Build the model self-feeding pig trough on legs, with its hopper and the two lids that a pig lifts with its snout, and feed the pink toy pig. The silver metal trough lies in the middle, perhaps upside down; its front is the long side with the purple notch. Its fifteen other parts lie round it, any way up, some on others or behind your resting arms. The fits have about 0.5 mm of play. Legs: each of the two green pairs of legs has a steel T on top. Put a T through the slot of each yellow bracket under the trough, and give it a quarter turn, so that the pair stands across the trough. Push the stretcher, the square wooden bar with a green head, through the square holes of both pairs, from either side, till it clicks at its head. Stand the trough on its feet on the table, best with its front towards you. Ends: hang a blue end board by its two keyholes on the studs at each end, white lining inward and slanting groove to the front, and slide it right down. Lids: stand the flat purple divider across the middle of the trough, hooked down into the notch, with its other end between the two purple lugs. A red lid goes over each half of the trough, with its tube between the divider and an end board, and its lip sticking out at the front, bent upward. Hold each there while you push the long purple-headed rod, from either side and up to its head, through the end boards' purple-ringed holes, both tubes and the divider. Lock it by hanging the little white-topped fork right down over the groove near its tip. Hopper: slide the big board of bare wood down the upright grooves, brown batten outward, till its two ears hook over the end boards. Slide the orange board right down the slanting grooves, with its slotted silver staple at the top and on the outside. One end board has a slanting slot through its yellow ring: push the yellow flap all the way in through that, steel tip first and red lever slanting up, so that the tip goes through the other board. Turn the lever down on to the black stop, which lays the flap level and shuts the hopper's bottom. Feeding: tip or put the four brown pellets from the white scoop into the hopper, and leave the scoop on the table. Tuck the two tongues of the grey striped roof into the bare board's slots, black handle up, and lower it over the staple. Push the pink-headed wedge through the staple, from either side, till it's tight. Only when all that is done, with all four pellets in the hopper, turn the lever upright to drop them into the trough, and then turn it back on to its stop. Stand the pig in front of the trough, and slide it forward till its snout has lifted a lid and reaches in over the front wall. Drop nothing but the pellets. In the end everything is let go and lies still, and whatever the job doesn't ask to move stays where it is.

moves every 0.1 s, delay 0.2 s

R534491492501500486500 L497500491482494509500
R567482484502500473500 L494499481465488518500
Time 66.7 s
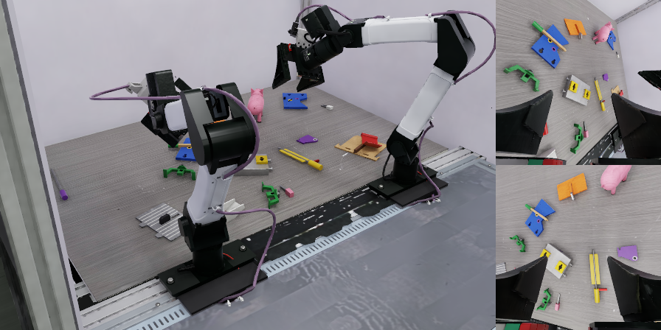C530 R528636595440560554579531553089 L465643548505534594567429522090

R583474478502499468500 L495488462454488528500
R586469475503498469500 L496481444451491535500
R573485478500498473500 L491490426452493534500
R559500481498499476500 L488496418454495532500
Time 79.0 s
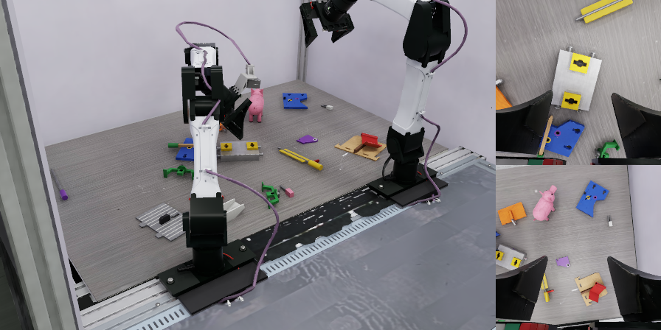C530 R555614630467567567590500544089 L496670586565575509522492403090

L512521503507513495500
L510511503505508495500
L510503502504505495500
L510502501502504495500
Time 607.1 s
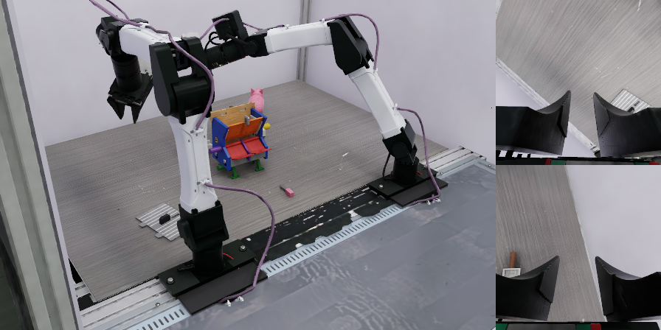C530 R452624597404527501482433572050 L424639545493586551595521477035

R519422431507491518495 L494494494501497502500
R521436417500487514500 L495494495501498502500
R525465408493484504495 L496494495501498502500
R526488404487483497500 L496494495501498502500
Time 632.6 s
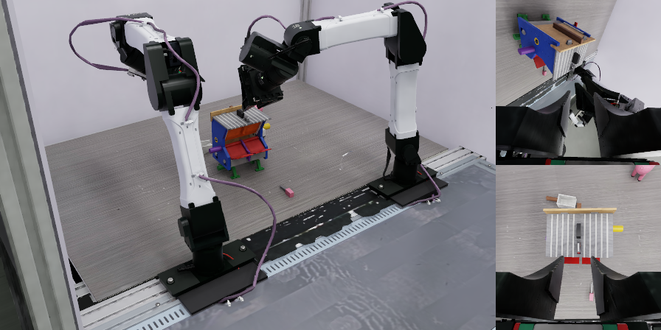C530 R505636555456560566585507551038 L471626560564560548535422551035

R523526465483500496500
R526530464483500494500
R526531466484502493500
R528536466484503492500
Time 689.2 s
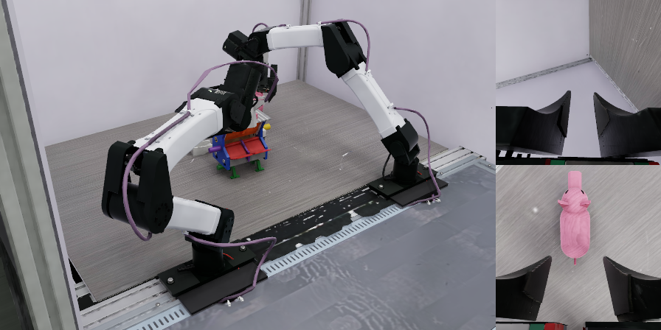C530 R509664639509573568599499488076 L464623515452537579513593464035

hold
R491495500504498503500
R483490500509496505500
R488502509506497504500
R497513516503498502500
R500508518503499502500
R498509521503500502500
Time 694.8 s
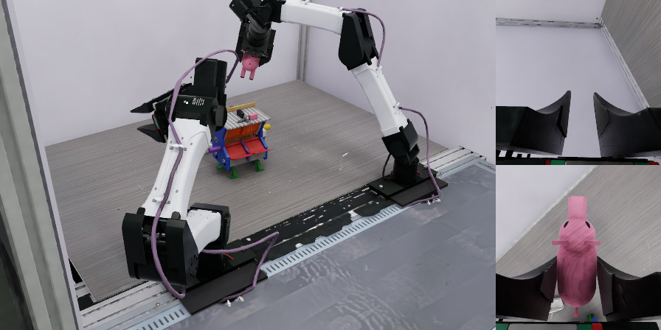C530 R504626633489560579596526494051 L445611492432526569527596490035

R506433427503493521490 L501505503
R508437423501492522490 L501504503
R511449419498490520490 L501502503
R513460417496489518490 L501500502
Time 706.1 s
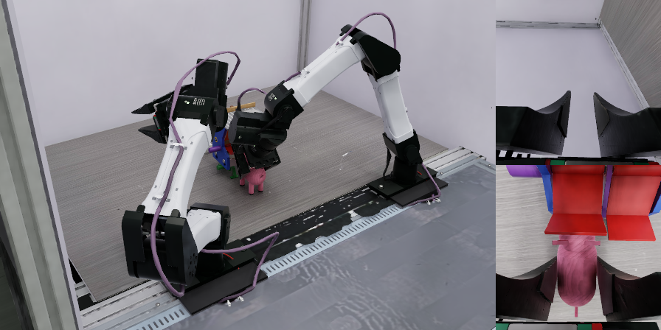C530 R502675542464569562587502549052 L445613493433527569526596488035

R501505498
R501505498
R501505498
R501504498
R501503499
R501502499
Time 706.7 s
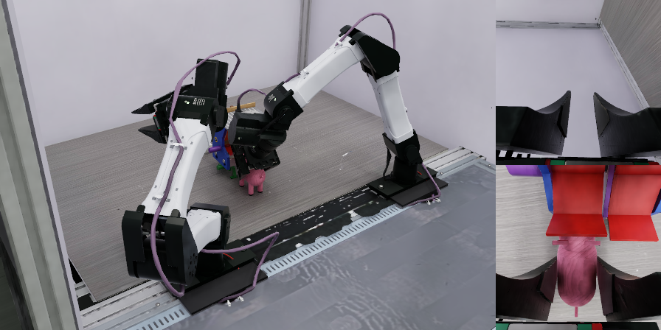C530 R502676542464569562587501549052 L445613493433527569526596488035

R501502499
R501502498
R501502498
R501502499
R501502499
R501502499
R501502499
R501502499
R501502499
R501502499
R501502499
R501502499
R501502499
R501502499
R501502499
R500500500
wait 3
R500500499500500500539
R500500499500500500539
R500500499500500500536
R503499503
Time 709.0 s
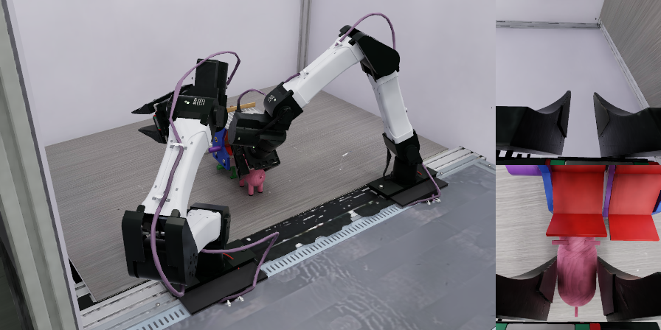C530 R501676541463570561588504548086 L445613493433527569526596488035

R504499504503500498500
R504499504503500498500
R504499504503500498500
R503489502503500499500
R501479501503500500500
R505475498
R507469494502501501500
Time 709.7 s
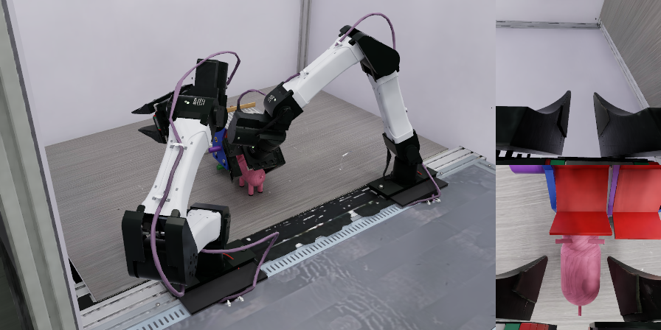C530 R502676541464571561588502548089 L445613493433527569526596488035

R510462486502501502500
R512455479502501503500
R510460480502500504500
R508468486502501504500
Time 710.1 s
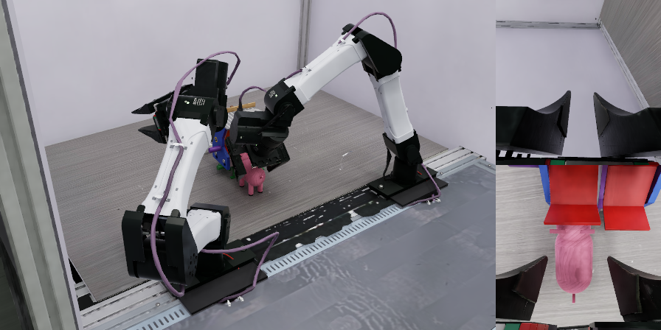C530 R505672538466572561588500548089 L445613493433527569526596488035

R507477493502501503500
R504481495502501503500
R501481493502501504500
R500480491502500504500
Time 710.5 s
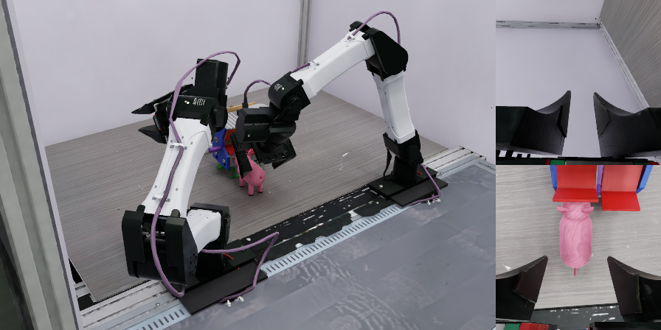C530 R508668534467572561588499548089 L445613493433527569526596488035

R498480492502500505500
R498482496502500504500
R497484499502500504500
R496484500502500504500
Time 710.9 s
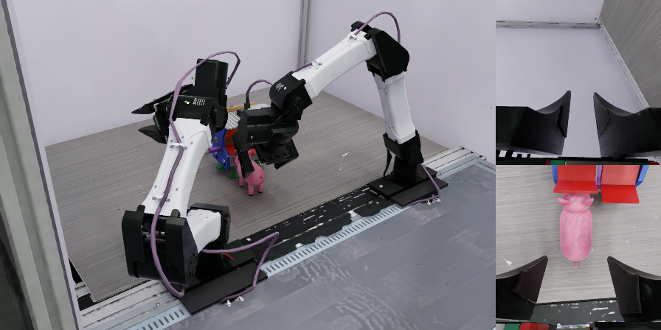C530 R509667531466572561587500549089 L445613493433527569526596488035

R496484500502500504500
R496484500502500504500
R496486500501500504500
R498489500501500503500
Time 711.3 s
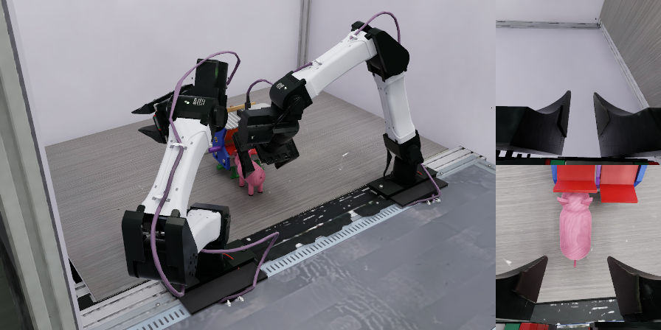C530 R508666531466571561588500548089 L445613493433527569526596488035

R499493500
R499497500
hold
hold
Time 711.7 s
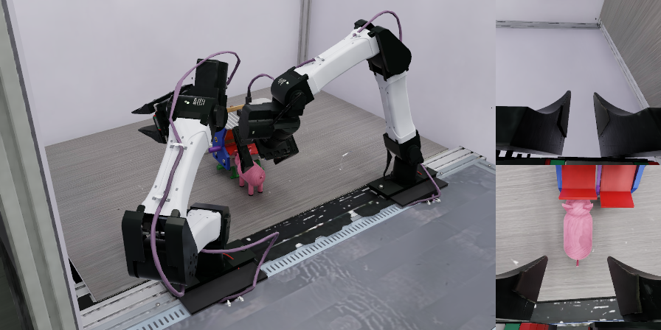C530 R508663531464569562587502548089 L445613493433527569526596488035

hold
hold
hold
hold
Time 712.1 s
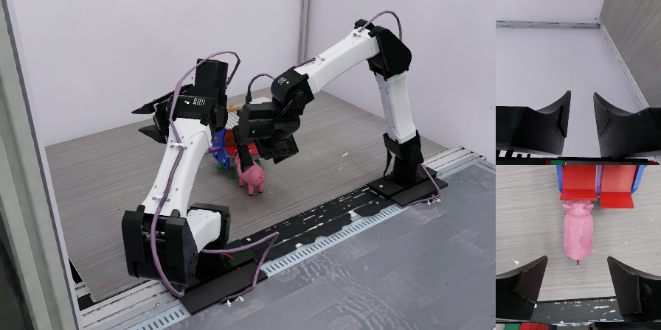C530 R508663531464569562587502548089 L445613493433527569526596488035

hold
hold
hold
hold
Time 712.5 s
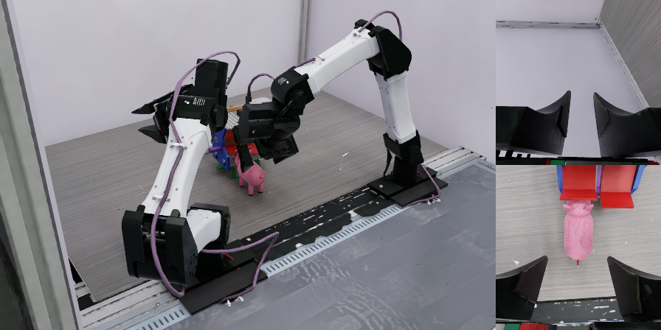C530 R508663531464569562587502548089 L445613493433527569526596488035

hold
hold
hold
hold
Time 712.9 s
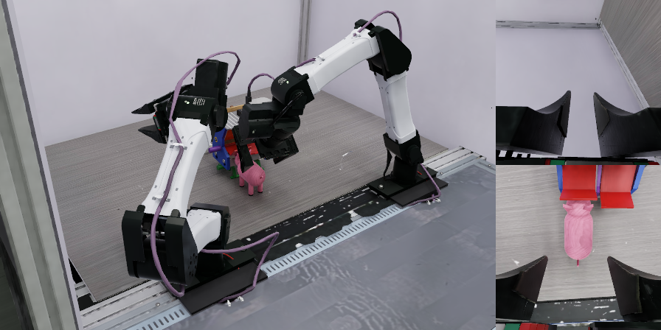C530 R508663531464569562587502548089 L445613493433527569526596488035

done
